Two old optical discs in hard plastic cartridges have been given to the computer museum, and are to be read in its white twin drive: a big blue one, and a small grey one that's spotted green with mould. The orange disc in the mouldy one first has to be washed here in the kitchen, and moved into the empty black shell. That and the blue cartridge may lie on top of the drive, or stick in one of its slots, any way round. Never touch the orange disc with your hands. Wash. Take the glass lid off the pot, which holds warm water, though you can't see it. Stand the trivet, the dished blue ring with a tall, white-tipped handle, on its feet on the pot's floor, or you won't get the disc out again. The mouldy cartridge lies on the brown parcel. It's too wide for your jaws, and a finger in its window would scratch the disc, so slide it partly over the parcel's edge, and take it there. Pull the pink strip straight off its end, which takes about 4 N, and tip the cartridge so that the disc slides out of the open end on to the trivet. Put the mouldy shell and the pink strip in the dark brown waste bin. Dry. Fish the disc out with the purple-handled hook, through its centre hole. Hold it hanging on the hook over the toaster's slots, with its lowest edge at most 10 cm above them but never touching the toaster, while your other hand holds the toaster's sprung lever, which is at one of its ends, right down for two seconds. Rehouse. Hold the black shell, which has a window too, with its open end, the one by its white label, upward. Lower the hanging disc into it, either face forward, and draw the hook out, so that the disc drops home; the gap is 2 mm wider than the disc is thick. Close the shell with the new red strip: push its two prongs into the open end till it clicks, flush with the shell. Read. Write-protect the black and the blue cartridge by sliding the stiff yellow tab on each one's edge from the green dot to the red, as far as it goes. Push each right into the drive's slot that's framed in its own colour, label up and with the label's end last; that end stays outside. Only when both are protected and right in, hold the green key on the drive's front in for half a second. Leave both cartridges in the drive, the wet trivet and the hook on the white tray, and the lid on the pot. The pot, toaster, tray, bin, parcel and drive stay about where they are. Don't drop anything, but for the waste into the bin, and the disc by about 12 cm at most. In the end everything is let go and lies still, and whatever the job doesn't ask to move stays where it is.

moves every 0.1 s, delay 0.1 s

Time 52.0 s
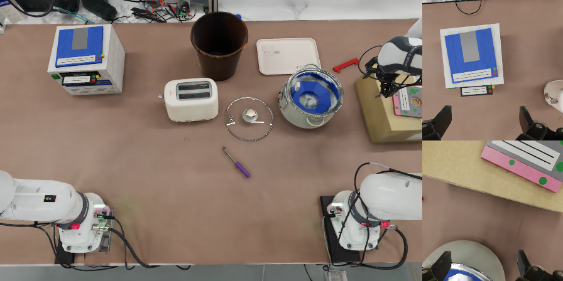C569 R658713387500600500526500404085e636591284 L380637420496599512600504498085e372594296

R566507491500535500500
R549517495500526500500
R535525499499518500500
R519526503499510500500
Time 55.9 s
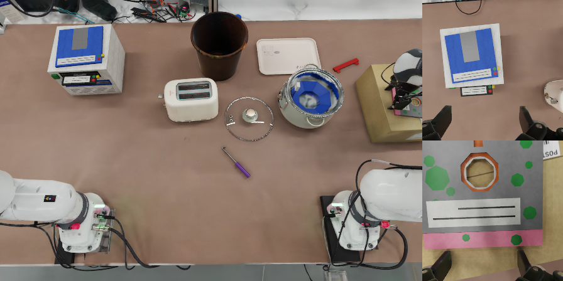C569 R682730384501600498485498401085e643593297 L380637420496599512600504498085e372594296

R524508495502495501500
R526508495502494500500
R528508495501494500500
R529508496501494500500
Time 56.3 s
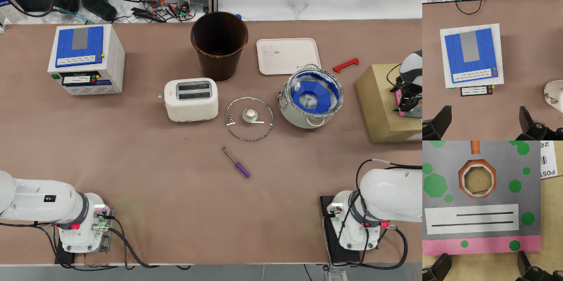C569 R687730381500600499488499401085e644593297 L380637420496599512600504498085e372594296

R529508497501494500500
R530508498501493500500
R530508498501493500500
R530508498501493501500
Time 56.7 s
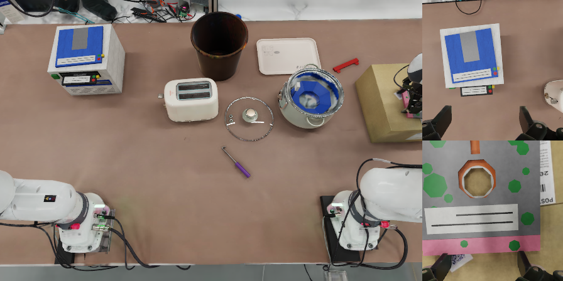C569 R695730379501600499493499400085e645594297 L380637420496599512600504498085e372594296

R529508499501494501500
R529508499501494501500
R529508499501494500500
R527508499501494500500
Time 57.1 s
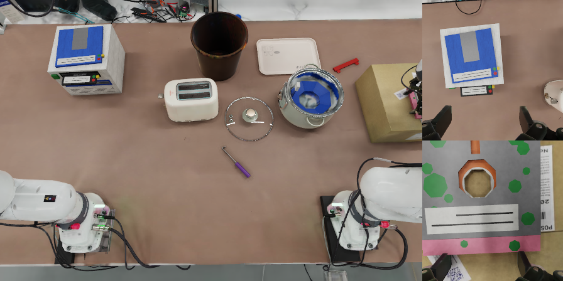C569 R702730378500600499498499400085e647594299 L380637420496599512600504498085e372594296

R524507500500495501500
R517507501500496501500
R512507501500497501500
R507507501
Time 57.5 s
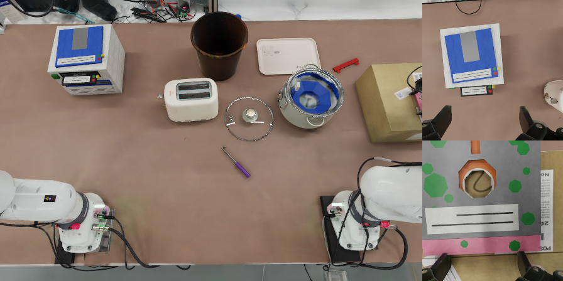C569 R707730378501600499501499400085e649595300 L380637420496599512600504498085e372594296

R505507501
R504507500
R504507500
R504507500
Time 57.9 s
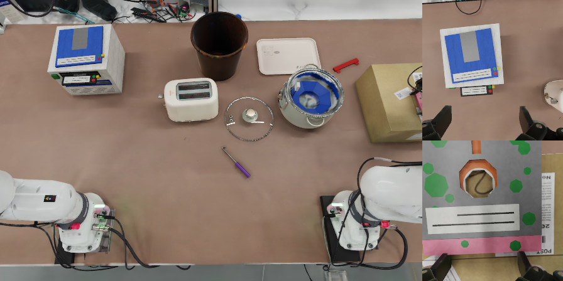C569 R708730378500600500502500400085e649595301 L380637420496599512600504498085e372594296

R504507500
R503506500
R503506500
R503506500
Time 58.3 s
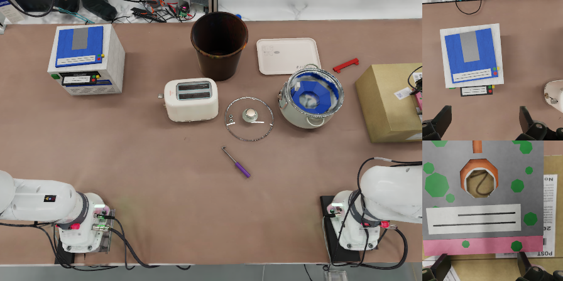C569 R708730378500600500503500400085e649595301 L380637420496599512600504498085e372594296

R503506500
R501496500
R498486500
R498471501501500501500
R497457501
R511453498507499505500
R523453494512498510500
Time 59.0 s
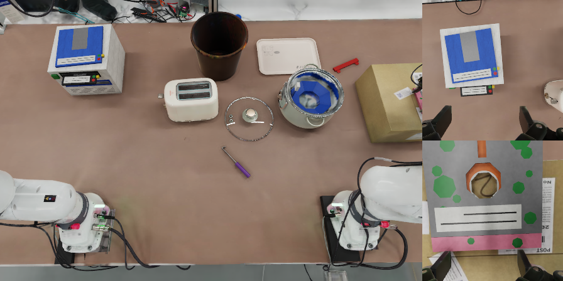C569 R709725379498600500503500400085e649595300 L380637420496599512600504498085e372594296

R544457486519498513460
R560461480524498514460
R568466475530498511460
R570470473534499509469
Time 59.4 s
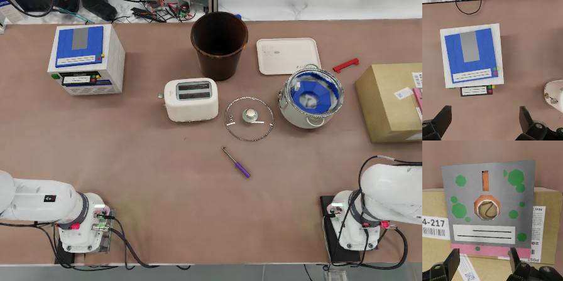C569 R722714376484597520504521402060e651594295 L380637420496599512600504498085e372594296

R564480473536499505484
R558489474536499503493
R546500475536499501500
R538508477537499501500
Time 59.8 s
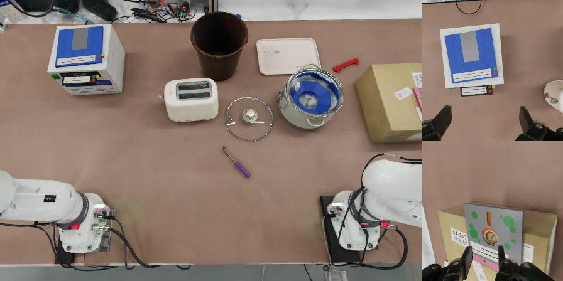C569 R742706367478580556503558419036e658595292 L380637420496599512600504498085e372594296

R526519478537499501500
R517527479537499501500
R508535480537499502500
R502540481537499503500
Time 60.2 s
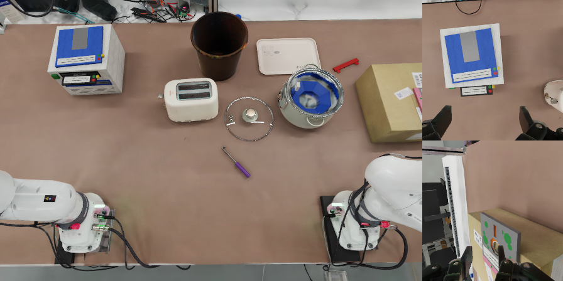C569 R749709360477549584503587450036e671601295 L380637420496599512600504498085e372594296

R499541485534499503500
R497540489532499503500
R495533499526498503500
R493526508521498503500
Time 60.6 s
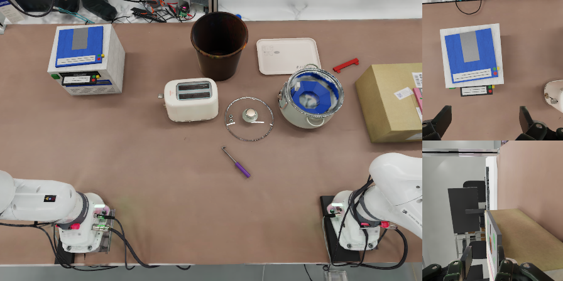C569 R749721353477515596502599486036e691616297 L380637420496599512600504498085e372594296

R494514516512497503500
R493503520505497502500
R495495516501498502500
R496490510
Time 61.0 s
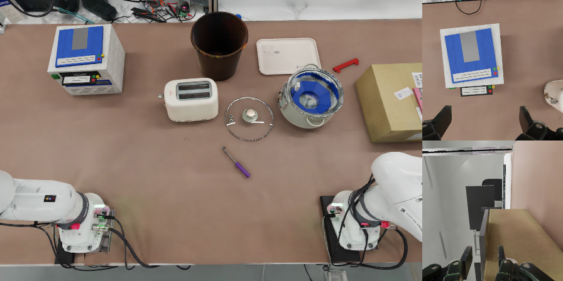C569 R748728356476500597501600501036e701628297 L380637420496599512600504498085e372594296

R495492505
R494493503
R494494502498500503500
R493494502498500503500
R493495502498500503500
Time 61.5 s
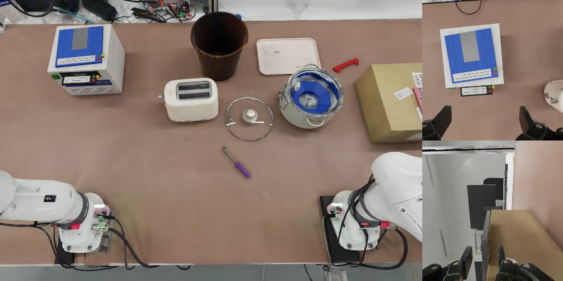C569 R749727358475499597502600501036e701628298 L380637420496599512600504498085e372594296

R494496501
R495499500
R497501499
R499503499
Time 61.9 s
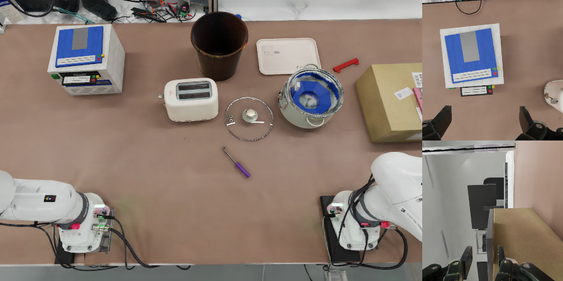C569 R747725359475499597500600501036e700626298 L380637420496599512600504498085e372594296

R500503499
R500503499
R500502499
hold
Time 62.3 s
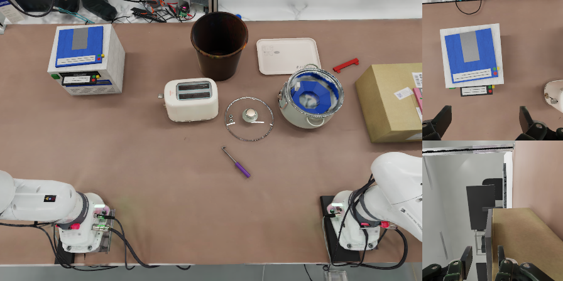C569 R747725358476500597499600500036e699625298 L380637420496599512600504498085e372594296

hold
R498501507
R497502515
R495502522
R495501527
R497499526
R500497523
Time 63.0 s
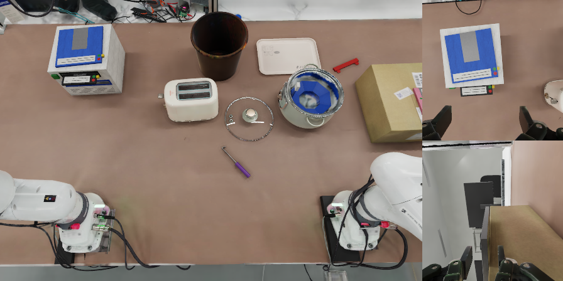C569 R744726363473501596500600499036e698626300 L380637420496599512600504498085e372594296

R502496515502503500500
R505495508502503500500
R506495504502503500500
R506496502502504500500
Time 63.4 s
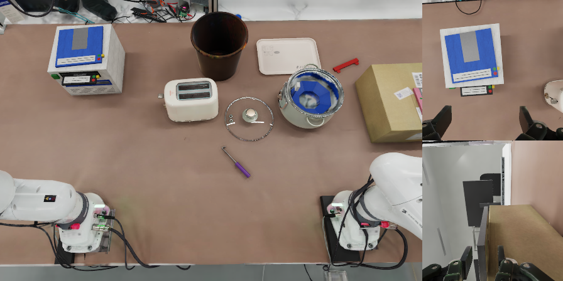C569 R743727367472502596500600498036e698626302 L380637420496599512600504498085e372594296

R506496502502504500500
R506496502502503500500
R504496502501503500465
R503497501501502500465
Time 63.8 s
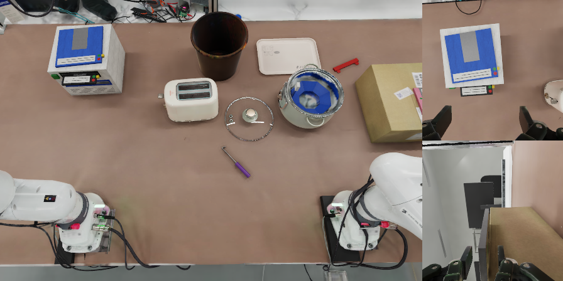C569 R744726368474501596500600499035e698625302 L380637420496599512600504498085e372594296

R501497501501501500467
R500498500501501500483
R500499499501500500491
R500499499501500500491
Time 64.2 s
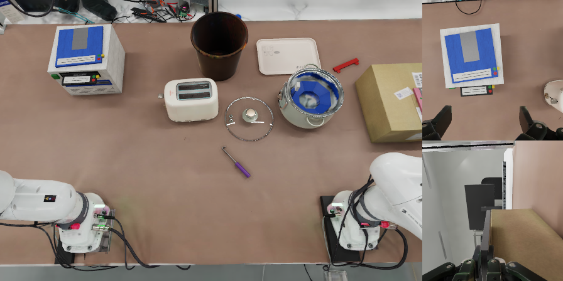C569 R745726368475500597500600500010e698625301 L380637420496599512600504498085e372594296

R500499499500500500491
hold
hold
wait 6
R500491500 L510502498500501501460
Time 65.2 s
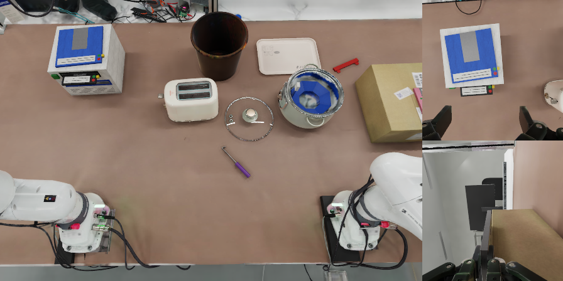C569 R745726368475500597500600500010e697625301 L380637420496599512600504498085e372594296

R500481500 L520504496501501503460
R501467502497497499491 L541509492502503506460
R501457503494494498491 L557514487502504509466
R497445506487487496491 L570518482504506512481
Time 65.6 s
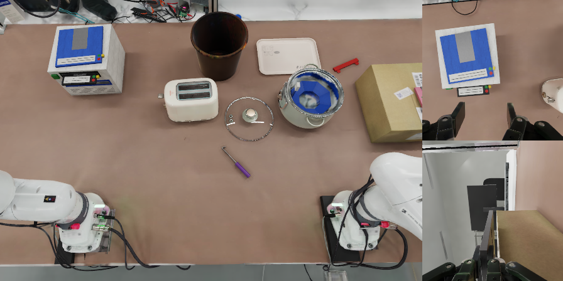C569 R746721368475500597501600500010e695621300 L387638419495599512600506496049e373594296

R492438510481482493491 L576519478505507513491
R474436516476476494491 L575519474507509513500
R459438522474472496491 L572517472509511513500
R441452524475472499491 L569516471510514513500
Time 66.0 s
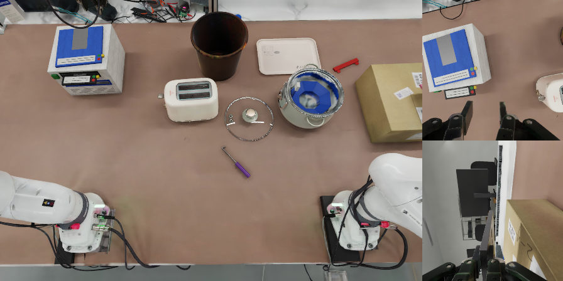C569 R742702370460516590507599485010e684610298 L412643414485598516598517487035e378593294

R430467524477474502491 L567516469511515512500
R424484521479477504491 L566516467512517512500
R421494517481479506491 L566516466512519511500
R418501514484481507491 L565515465513521511500
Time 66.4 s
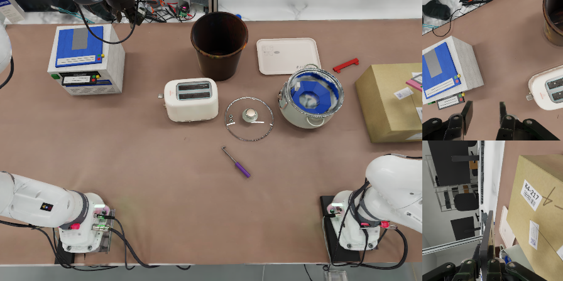C569 R721689378438532571511594467010e670601297 L436648406479594528591529472035e381593290

R416503512485482508491 L565514464514522511500
R415503510487484508491 L564513463515524510500
R415502509487484508491 L564513461515525510500
R415502508488485507491 L564512460516527509500
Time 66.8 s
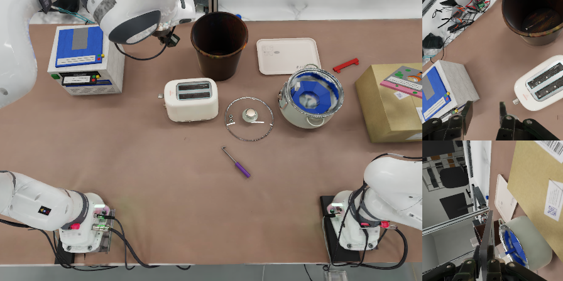C569 R695689384423534554510590458010e662598298 L460652395479587544579542455035e384593287

R416503508489485507491 L563512459516528509500
R416504508490486506491 L562511458517529507500
R417505507490486506491 L562510456517530507500
R418505508491487506491 L561510455517531505500
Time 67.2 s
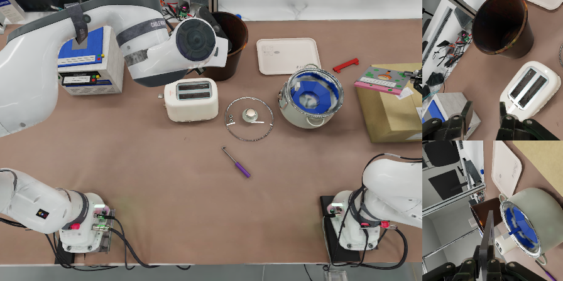C569 R668689387413531539509587452010e656596299 L482656382488578561559555441035e386593283

R418504509492488506491 L560509453517532504500
R418503511493489506491 L555508454515530501500
R418502513493490507491 L549507456513528499500
R418501513494490507491 L538509470511523497500
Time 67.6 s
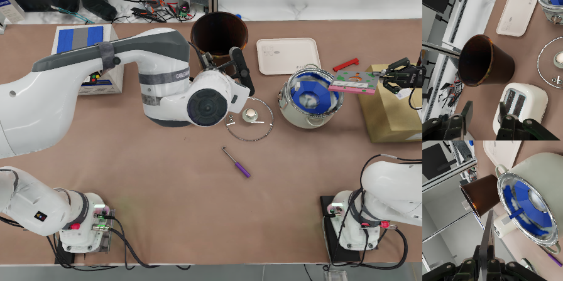C569 R642692389407528523512584447010e651595300 L503659368508568572536566434035e387593281

R418501513494491507491 L530511483509518497500
R418501513494491506491 L516512497506510498500
R418501513494491506491 L508512506503505498500
R418501513494491505491 L505509507502503499500
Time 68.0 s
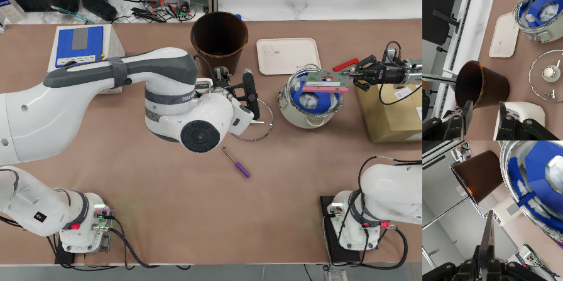C569 R616693391403523511513582444010e647595303 L513662362523562575526570434035e387593280

R418501514495491505491 L503507507
R417501514495492505491 L502505505
R417500515495492505491 L502503503
R416499515494492505491 L502502502
